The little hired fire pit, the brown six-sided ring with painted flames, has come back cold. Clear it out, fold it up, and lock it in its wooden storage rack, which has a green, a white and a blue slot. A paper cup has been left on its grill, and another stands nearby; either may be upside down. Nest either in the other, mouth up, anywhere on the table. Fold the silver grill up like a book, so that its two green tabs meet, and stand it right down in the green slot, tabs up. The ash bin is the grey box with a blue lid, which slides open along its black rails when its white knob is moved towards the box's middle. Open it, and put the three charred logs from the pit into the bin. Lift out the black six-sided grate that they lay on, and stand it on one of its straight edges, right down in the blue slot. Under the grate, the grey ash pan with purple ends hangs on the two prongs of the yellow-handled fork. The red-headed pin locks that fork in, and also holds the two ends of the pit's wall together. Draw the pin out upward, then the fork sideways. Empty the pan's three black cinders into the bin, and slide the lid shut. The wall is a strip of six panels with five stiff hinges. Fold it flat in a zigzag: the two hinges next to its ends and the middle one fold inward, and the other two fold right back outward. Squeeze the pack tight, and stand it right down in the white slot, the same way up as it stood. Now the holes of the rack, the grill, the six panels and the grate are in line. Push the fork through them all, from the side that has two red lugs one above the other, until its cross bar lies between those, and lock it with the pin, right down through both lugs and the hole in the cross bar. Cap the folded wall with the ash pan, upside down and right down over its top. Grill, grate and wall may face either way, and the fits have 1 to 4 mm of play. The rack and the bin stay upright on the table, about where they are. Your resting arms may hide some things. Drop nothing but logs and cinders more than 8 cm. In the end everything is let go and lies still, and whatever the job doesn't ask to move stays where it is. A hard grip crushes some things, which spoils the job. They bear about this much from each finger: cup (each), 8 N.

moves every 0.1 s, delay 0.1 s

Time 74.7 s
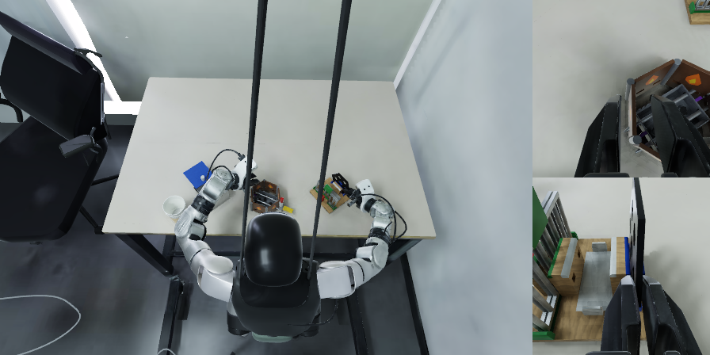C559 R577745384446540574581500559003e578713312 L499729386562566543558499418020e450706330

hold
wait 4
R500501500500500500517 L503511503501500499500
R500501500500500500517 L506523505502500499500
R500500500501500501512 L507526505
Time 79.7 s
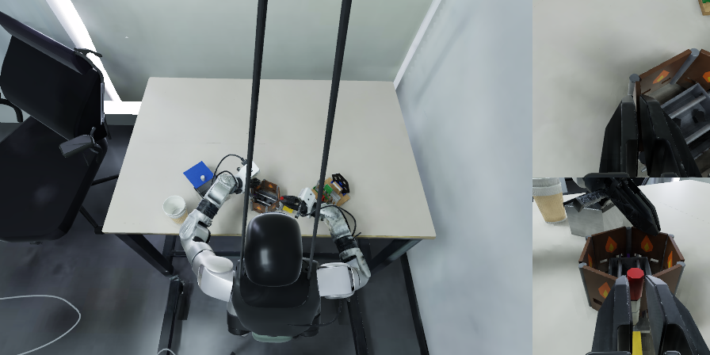C559 R518736370411518541542501591010e570724306 L501738388563564545558501418004e452710329

R501464500
R501461500
R501465500
R501470501
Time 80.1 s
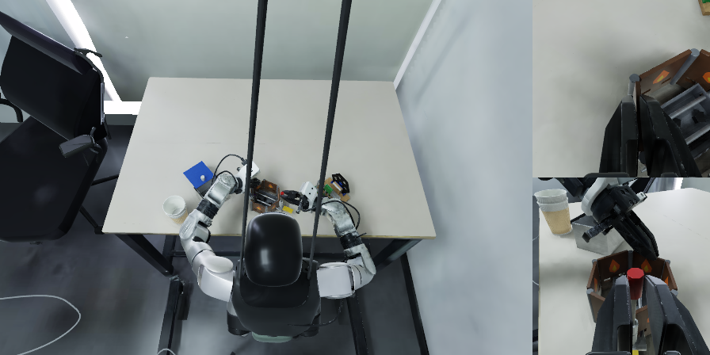C559 R517725369410518540541500591010e573721308 L501738388563564545558501418004e452710329

R502482501
R503492501
R503497502
R503498502
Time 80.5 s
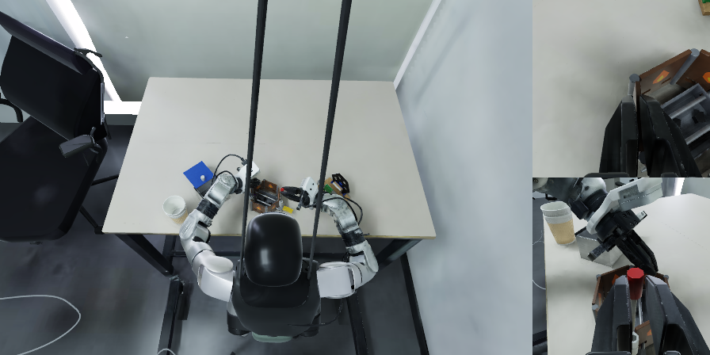C559 R517720369410517540540501592010e574719309 L501738388563564545558501418004e452710329

R503499502
R503498502
R503499502
R502499501
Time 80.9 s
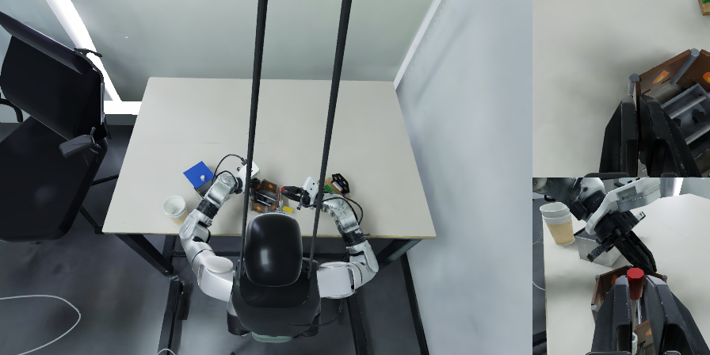C559 R517719369410517540541501591010e574719309 L501738388563564545558501418004e452710329

hold
hold
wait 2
R514491502503499492490
R527481504507498483490
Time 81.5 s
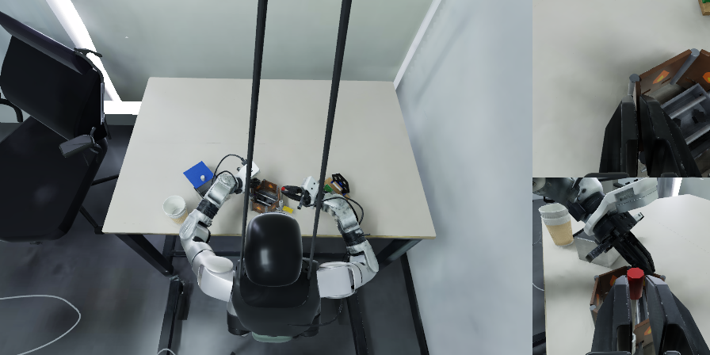C559 R519719370411518541542500591010e575717309 L501738388563564545558501418004e452710329

R542478505510495473490
R548482504510493470490
R554496504508492466490
R556506504506492465490
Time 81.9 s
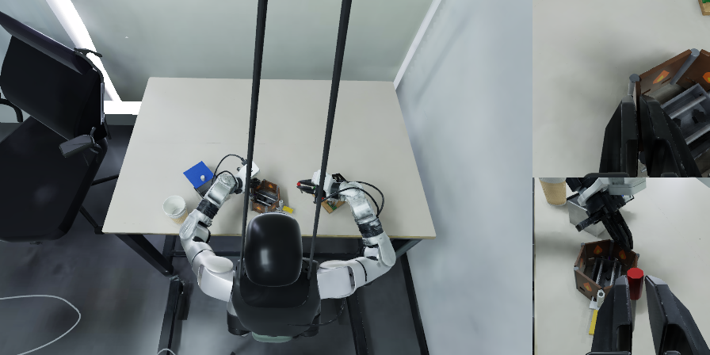C559 R533712370417541537531479593010e582705311 L501738388563564545558501418004e452710329

R557518502503491464490
R559524501501491463490
R563531499498492463490
R565535497496492462490
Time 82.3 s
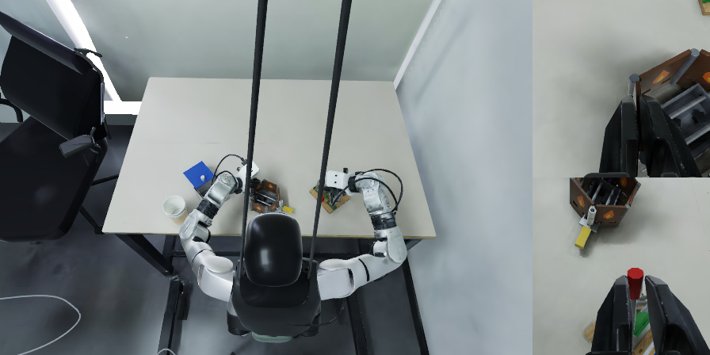C559 R551716371437571531508467594010e585696311 L501738388563564545558501418004e452710329

R567540494493493462490
R569542492490494462490e499489505
R568546489488495464490e497493508
R567551486485497465490
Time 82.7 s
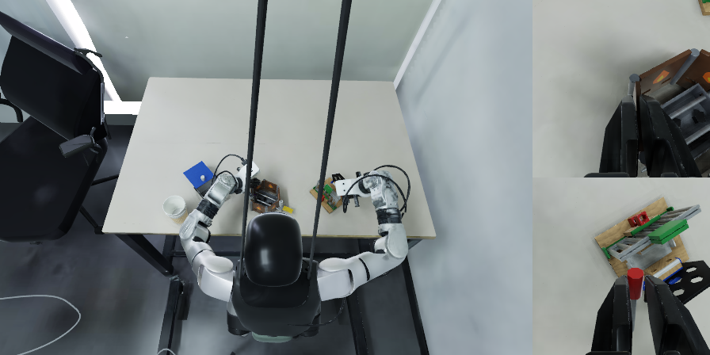C559 R572729369470593520487475596010e585693313 L501738388563564545558501418004e452710329

R558549485485498471490
R550542488487499475490
R538533490491500482490
R527529492494500487490
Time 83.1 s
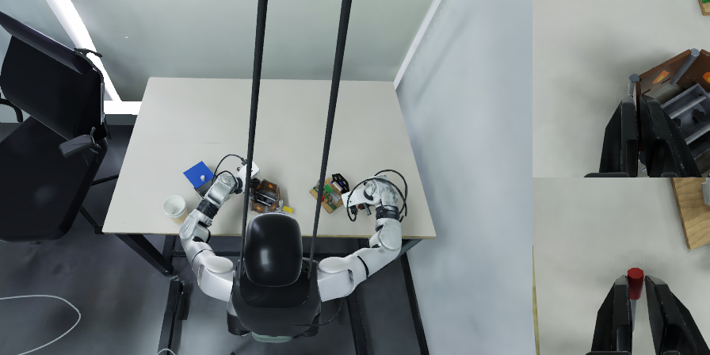C559 R589745365500600505479496598010e582695317 L501738388563564545558501418004e452710329

R516523494497500492490
R510518497498500495490
R507511497498501497490
R507506496498501498490
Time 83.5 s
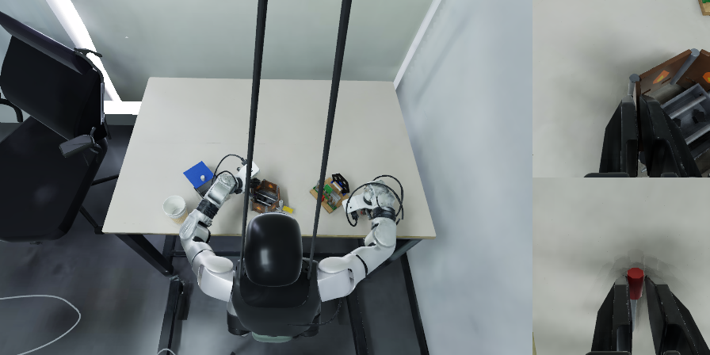C559 R593752364508600502478500598010e581697319 L501738388563564545558501418004e452710329

R505503497
R504502497
R503502497
R503502497
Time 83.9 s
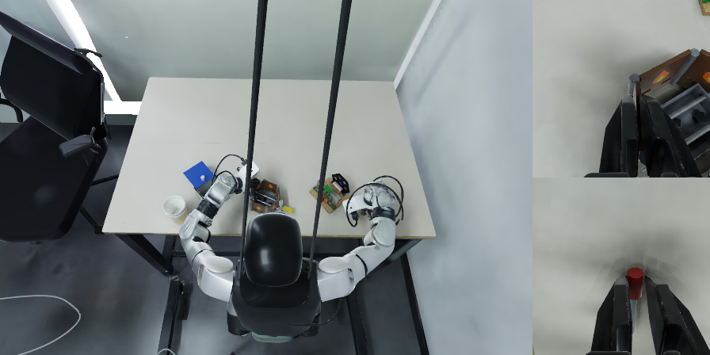C559 R594753365507600502478500598010e580698320 L501738388563564545558501418004e452710329

R503502497
R503502498
R502502498
R502502498
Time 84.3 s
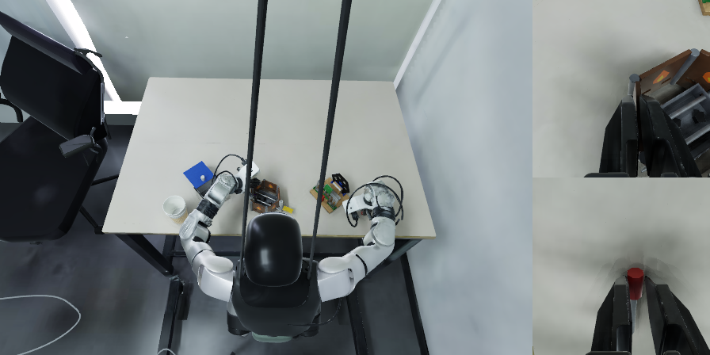C559 R594753365508600502477500597010e580698320 L501738388563564545558501418004e452710329

R501502498
R501502498
R501501498
R501501498
R500502498
R501502498
R501501498
R501501498
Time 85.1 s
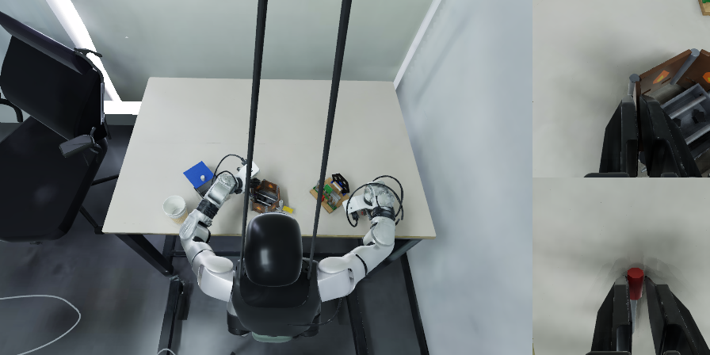C559 R594753365509600502478500597010e580698320 L501738388563564545558501418004e452710329

R500501498
R501502498
R501501498499500500514
R501501498499500500512
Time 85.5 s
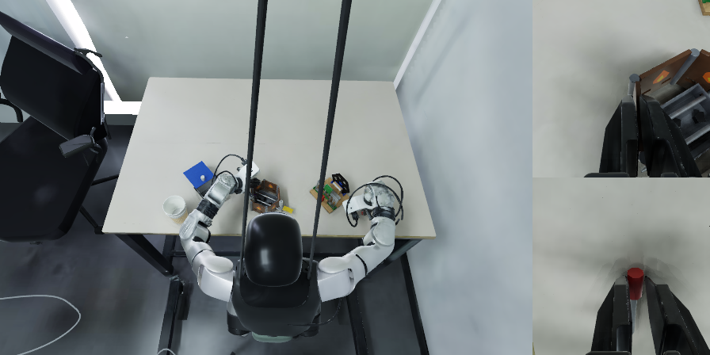C559 R594753364509600502478500598011e580698320 L501738388563564545558501418004e452710329

R500501499500500500509
R499501502
R499501501
hold
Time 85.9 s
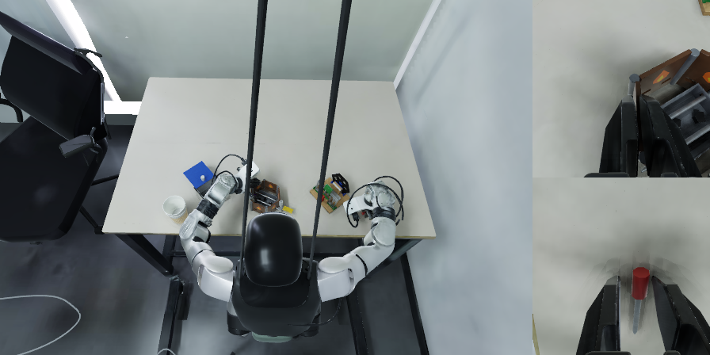C559 R595753364509600500478502598021e580698319 L501738388563564545558501418004e452710329

R498484501
R497469501
R481456507508502510500
R462452515516505519500
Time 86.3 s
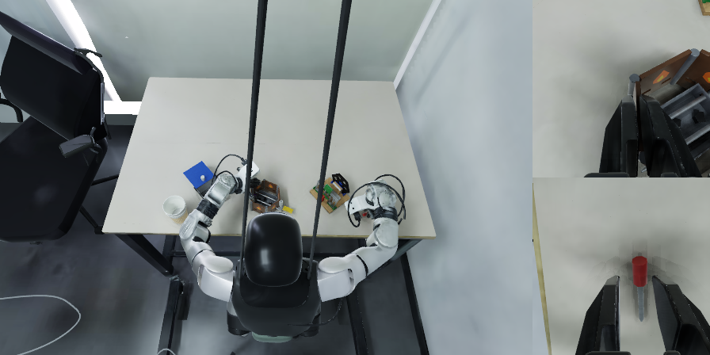C559 R595748362511599499479503598021e582696317 L501738388563564545558501418004e452710329

R445456518520507527500
R437459519521509531500
R434463517519512534500e508489484
R433465515517514535500e506491487
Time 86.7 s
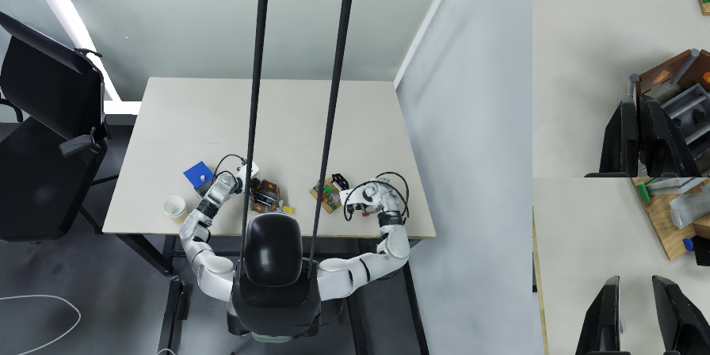C559 R580737366484597518492481598021e586693311 L501738388563564545558501418004e452710329

R432472509510516535500
R430480503505516535500
R429488499498517532500
R428498493492517530500
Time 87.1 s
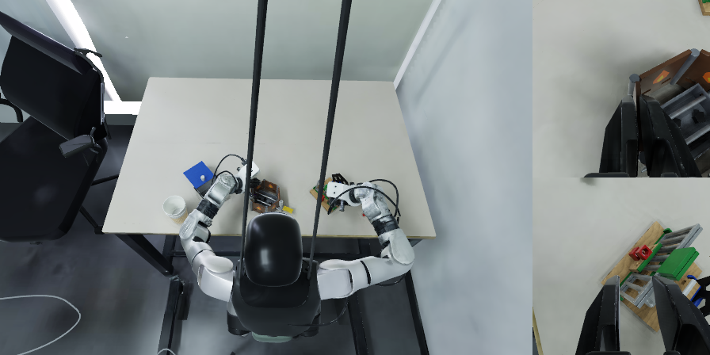C559 R558732368454582533522475594021e587693308 L501738388563564545558501418004e452710329

R439508489488514523500
R450516486487510516500
R466514490490506509500
R477512492492503506500
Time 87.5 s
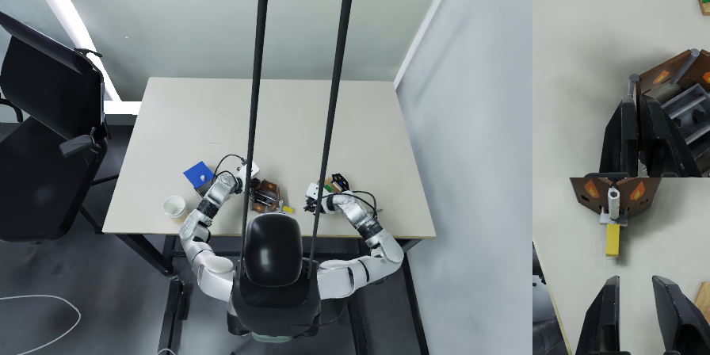C559 R537738364439573530541497591021e585701310 L501738388563564545558501418004e452710329

R488503498497501503500
R493496501
R498493503
R496491503503500502500
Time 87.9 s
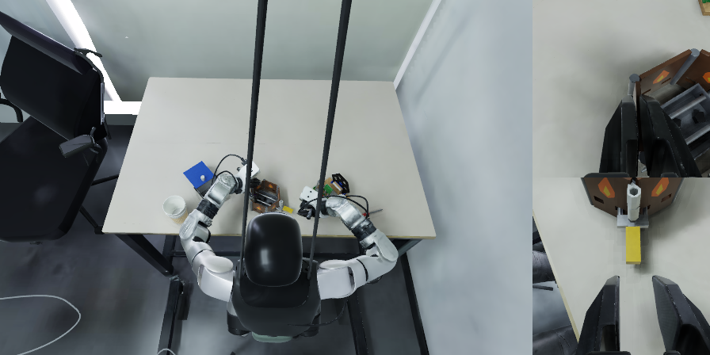C559 R533742361438574527543504590021e583704312 L501738388563564545558501418004e452710329

R497491504503500502500
R497491504503499502500
R498493503
R498494503
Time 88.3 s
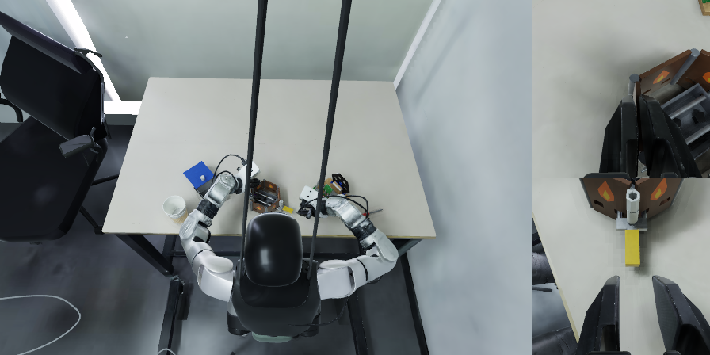C559 R533741362437573527543503590021e583704312 L501738388563564545558501418004e452710329

R499496502
R499498501
hold
hold
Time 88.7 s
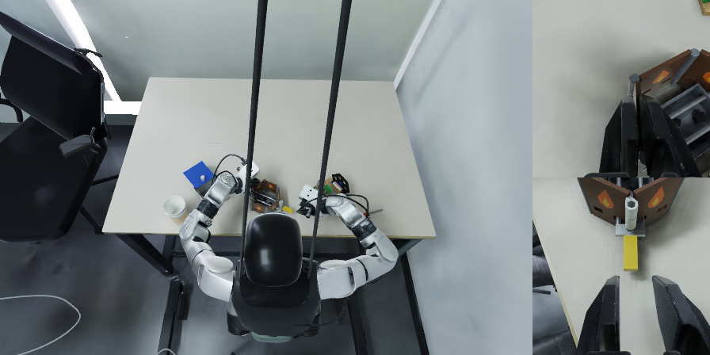C559 R533740362437572528543502590021e582705312 L501738388563564545558501418004e452710329

hold
R493507504
R486514507500501499500
R484521509
R486525508498502497500
R489522506498501498500
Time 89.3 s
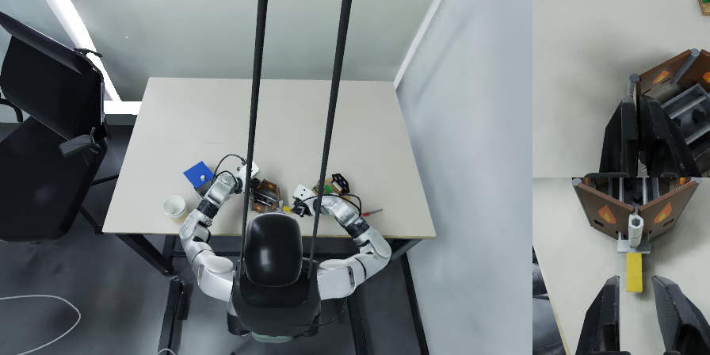C559 R527743365435571528542503591021e579707315 L501738388563564545558501418004e452710329

R493517505
R497511502
R498506501
R499503500
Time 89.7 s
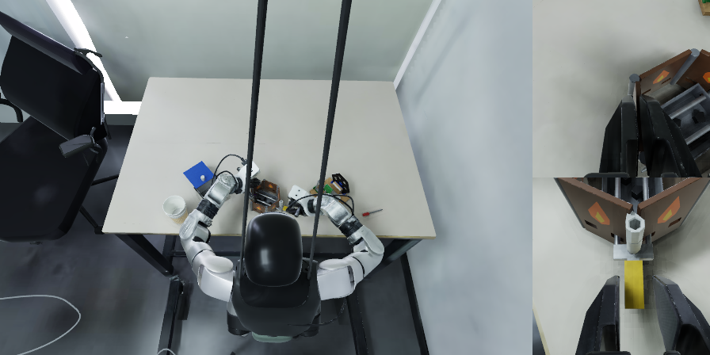C559 R524748366436572528543504590021e576710317 L501738388563564545558501418004e452710329

R499503499
R499502499500500499478
R499502499500500499478
R500502499500500499487
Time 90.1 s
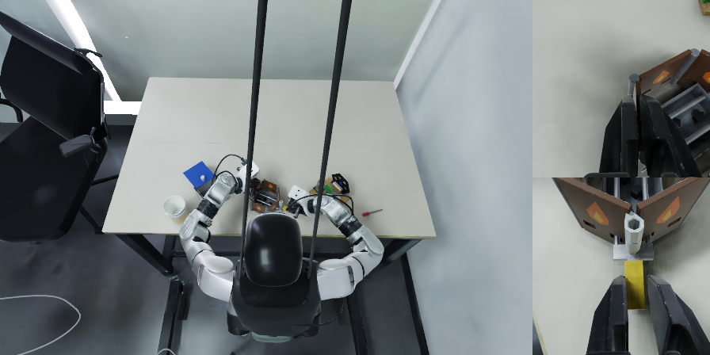C559 R524748366436572528544503590013e576710317 L501738388563564545558501418004e452710329

R500502499500500499487
R500502499500500499487
R508502495
R517502492
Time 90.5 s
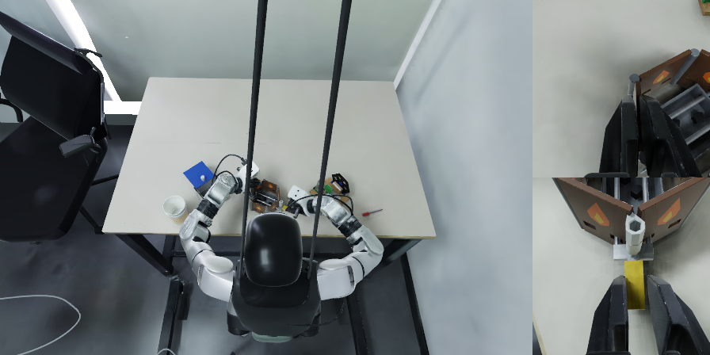C559 R524748366437572529543502590013e577710316 L501738388563564545558501418004e452710329

R527501487
R533500485
R536498483
R538496483
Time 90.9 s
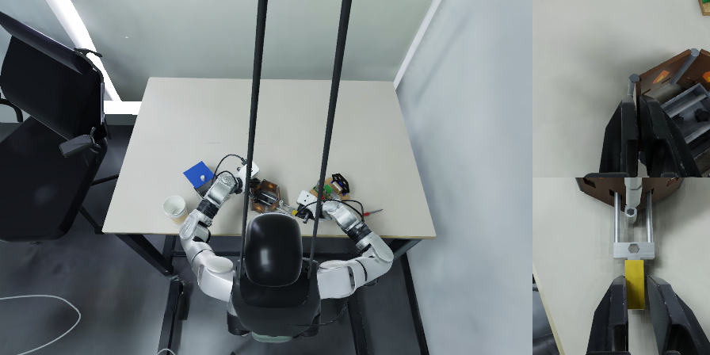C559 R534749361439574528544502590013e582708310 L501738388563564545558501418004e452710329

R537494483501499503490
R535493484502499503490
R528492490503499503490
R521491494503500503490
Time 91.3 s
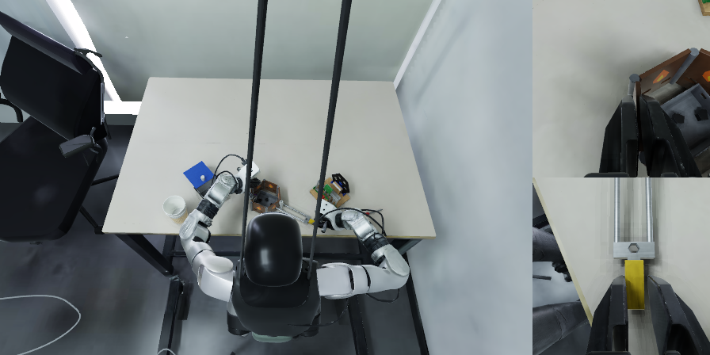C559 R548750354439574527544503590013e587703300 L501738388563564545558501418004e452710329

R513488498503500502490
R510486499
R505473501
R501462501
